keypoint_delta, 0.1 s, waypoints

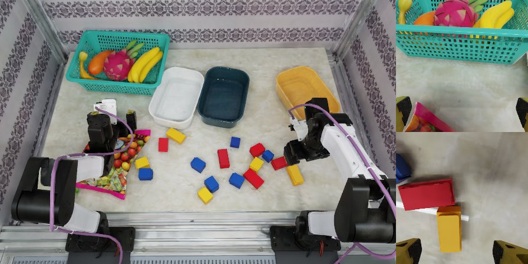R 314 866 398, 2 99 10, 97 -4 23, 60. L -290 845 553, -5 36 93, 100 4 4, 93. Camera 953, -1 87 49, 100 1 0

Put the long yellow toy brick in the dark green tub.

R501502481500498482491503482
